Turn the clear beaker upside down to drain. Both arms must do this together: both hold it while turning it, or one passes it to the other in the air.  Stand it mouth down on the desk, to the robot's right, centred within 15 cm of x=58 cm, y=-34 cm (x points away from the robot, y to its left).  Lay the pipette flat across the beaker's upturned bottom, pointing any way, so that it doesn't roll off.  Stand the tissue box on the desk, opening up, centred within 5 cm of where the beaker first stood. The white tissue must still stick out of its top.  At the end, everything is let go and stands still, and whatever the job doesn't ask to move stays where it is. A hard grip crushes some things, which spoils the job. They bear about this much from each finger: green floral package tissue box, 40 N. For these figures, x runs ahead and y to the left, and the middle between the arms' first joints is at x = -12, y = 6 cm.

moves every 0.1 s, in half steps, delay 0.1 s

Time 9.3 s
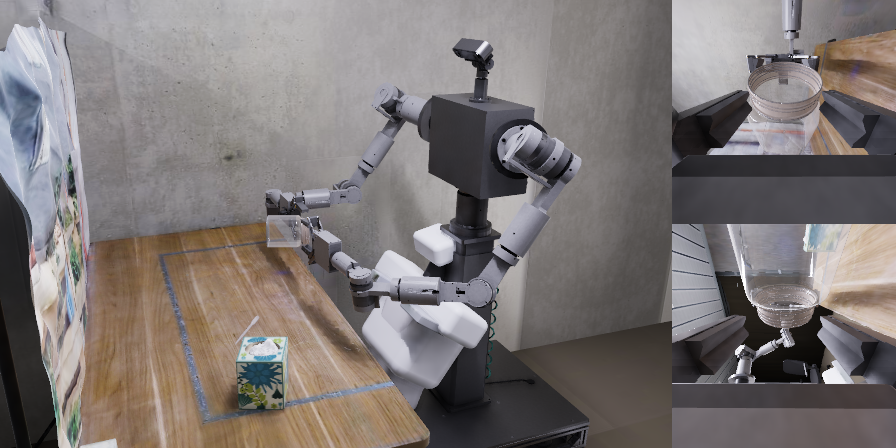C520 R478668715537501407499600501075e517673819 L476668704455500589500600500073e589670605

R501500468
R501500479
R500500487
R499500496500500500460
R500500500500500500460
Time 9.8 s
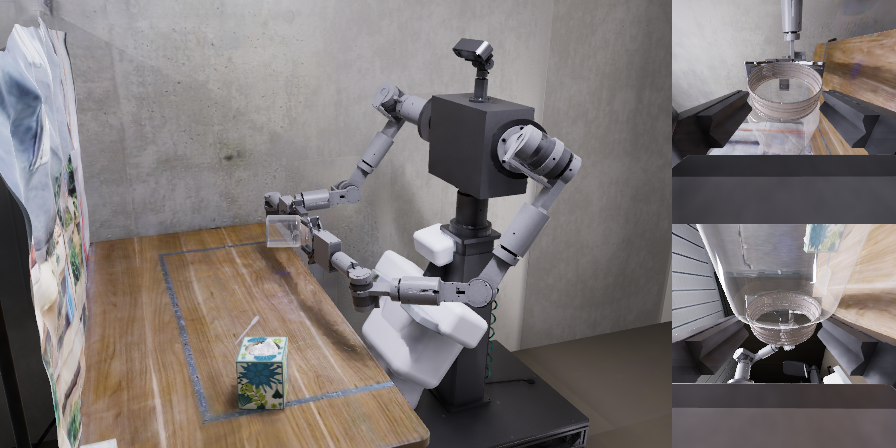C520 R478668709537501407499600501074e516672815 L476667704455500589500600500073e589670605

R500500500500500500460
R500500500500500500460
R501500498500500500460
hold
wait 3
L500500500500500500514
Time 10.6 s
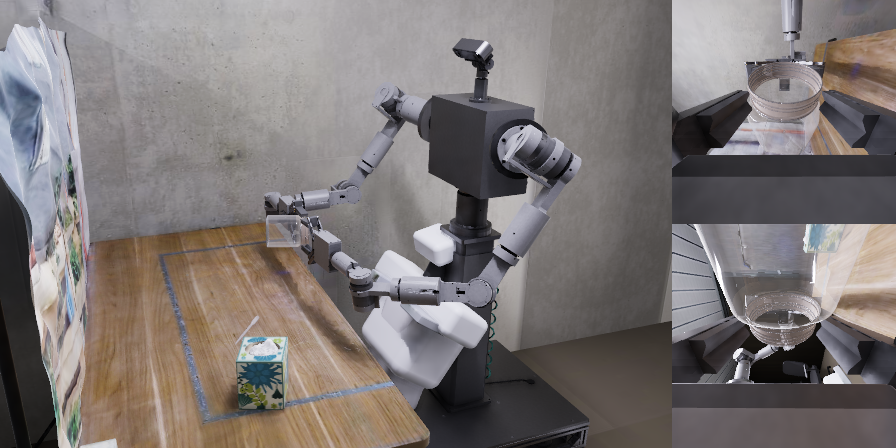C520 R478668709537501407499600501073e516672815 L476667704454500589500600500073e589670605

hold
hold
hold
hold
L505500493
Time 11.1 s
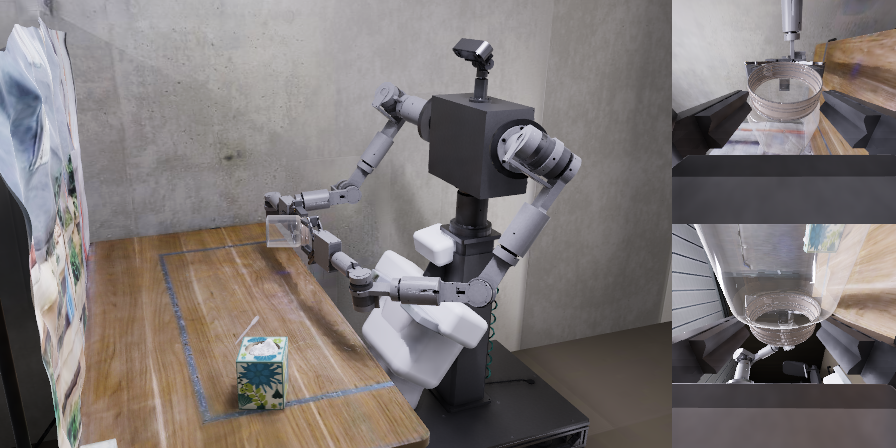C520 R478668709537501407499600501073e516672815 L476667704454500589500600500074e589670604

L507500486
R499500508 L515502469
R498502516 L522502457498502499500
R482510532503504510490 L528502446490508503460
R469516544505506517490 L530500441485514507460
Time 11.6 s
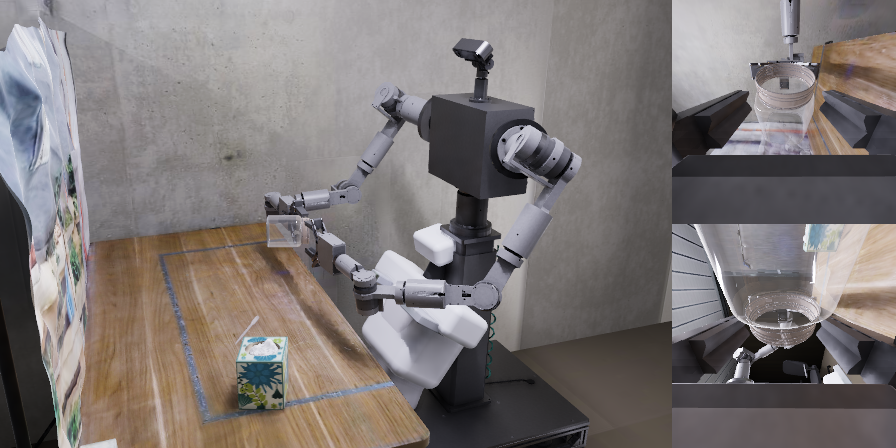C520 R478669711537502407498600502073e516672816 L480668697456502590500600498069e590669598

R448528551507510528490 L528500438474522512466
R431536556513512536490 L529500436467528516486
R422540557514514539490 L525498435466530518500
R418542556512514543490 L524498434466530518500
R418544558514514543490 L520498437465530515500e442414454
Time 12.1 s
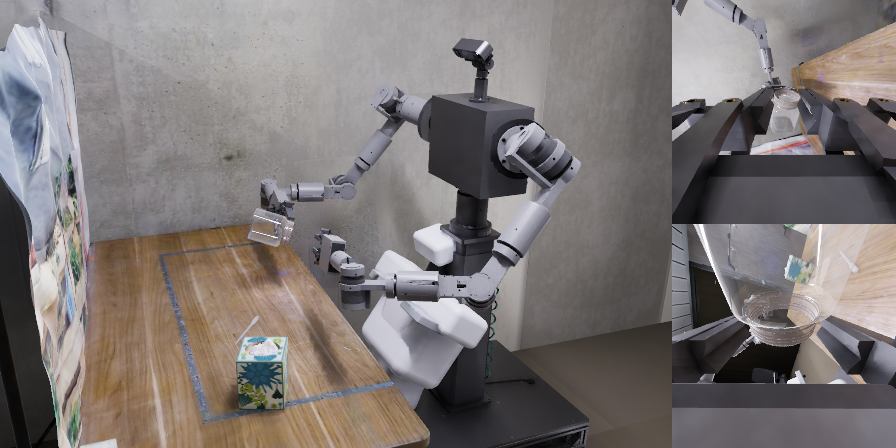C520 R462677725524520405468594512073e512672827 L488667680477521595484595475028e582655583

R415544559514516543490 L515500435464532517500e441410462
R418542558514516543490 L510498436464532517500
R420542557514514543490 L508496435464530517500
R420542557513514541490 L506496436466530518500
R418542558513516541490 L501498439467530516500
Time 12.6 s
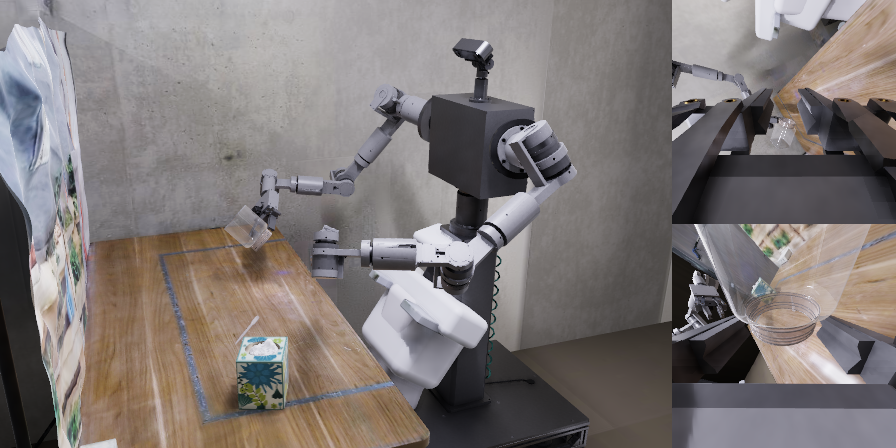C520 R441687738501536407438574527073e511671838 L492668665497548588461580455028e568635576

R418542558512516543490 L499500438465530515500
R418542558514516543490 L495500437464530517500
R420542557513516541490 L490500439464530517500
R420542557513514541490 L487500440464530517500
R418540558513516541490 L484502439464530517500
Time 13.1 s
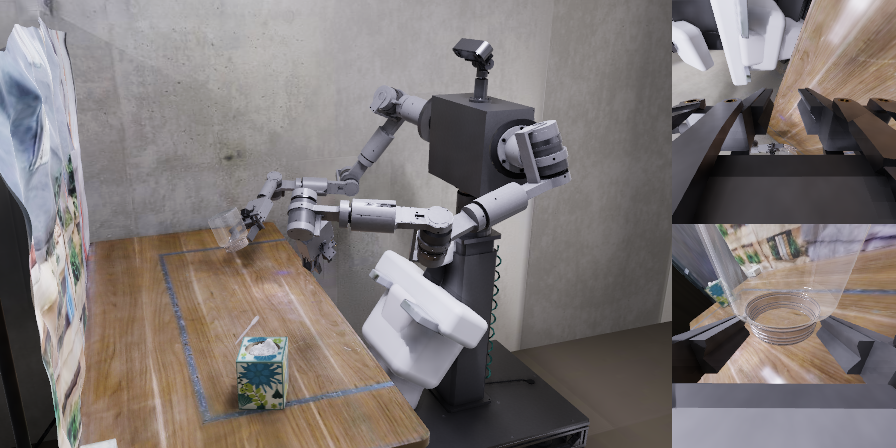C520 R416699755469541414418534546073e516673845 L492669645511577563433552448028e555614580

R420540557513516541490 L480502438465530515500
R435544547509512535490 L477502439465530515500
R447546536507510528490 L475500440464530517500
R466554524505508515490 L471502439464530517500
R485556512502504505490 L466504439467530516500
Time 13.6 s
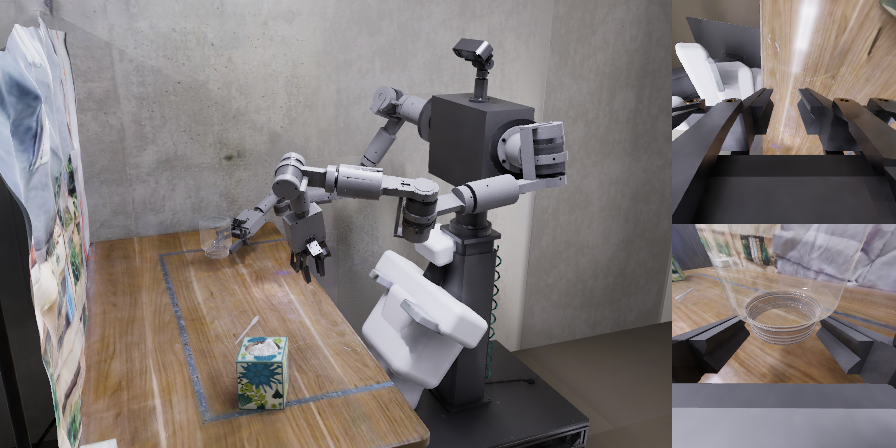C520 R399710767448536422417502556072e520675843 L486671630511593534414527456028e548601586

R494548504 L462504440464530517500
R497540501 L459504441464530517500
R498528499 L455504441464530517500
R500518500 L454504439464530517500e498476506
R500512500 L449506439464532517500e499478504
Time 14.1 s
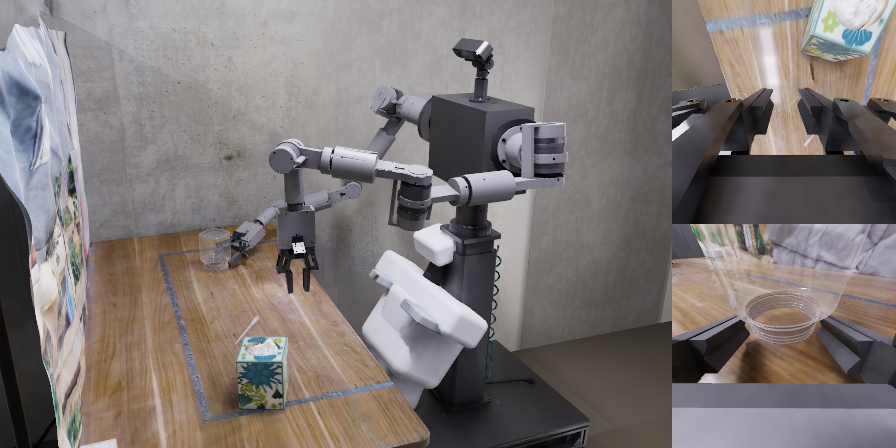C520 R397723769446535424418499558072e518675840 L475672612500600495402499482028e545594591

R498504499 L447506441464530517500
L442506441467530516500
L441506441467530516500
L442510443467526516500
L444514448470526513500
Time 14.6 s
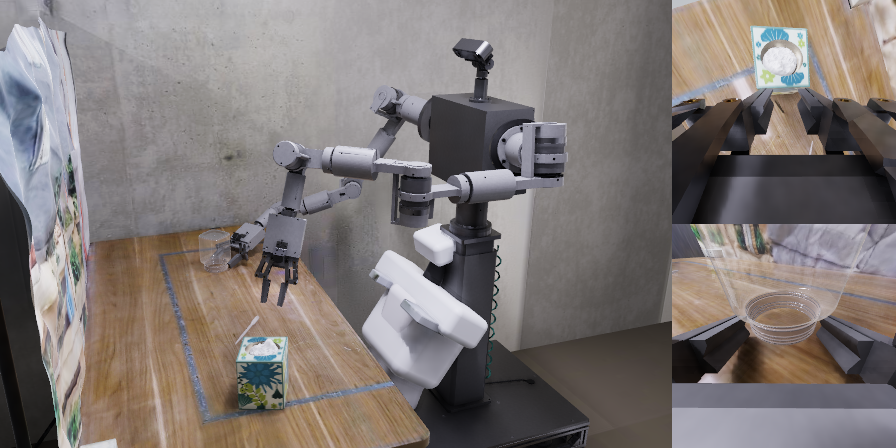C520 R397724769446535424419499558072e518674839 L460673596478592467403482514028e545592592

L458526457480518508500
L469532468489510507500
L482526479495504502500
L492520487
L496510494
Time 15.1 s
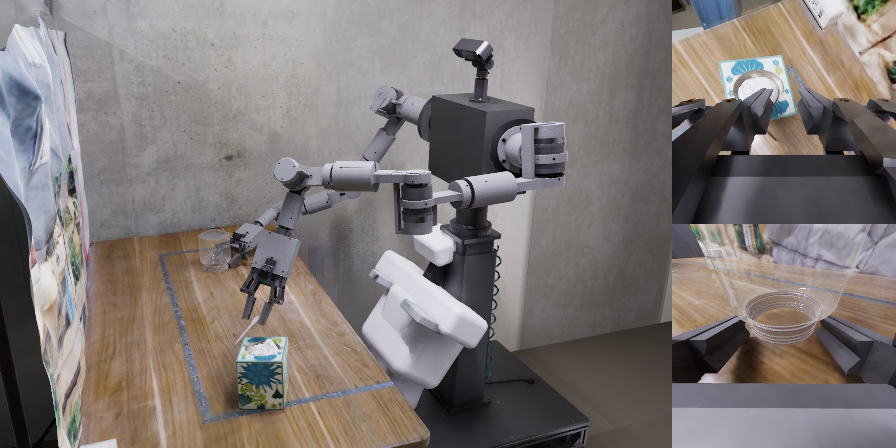C520 R397724769445535424419499558072e518674839 L451679587468585457406479528028e545596592

hold
hold
hold
R500502500500500500514
R500506500
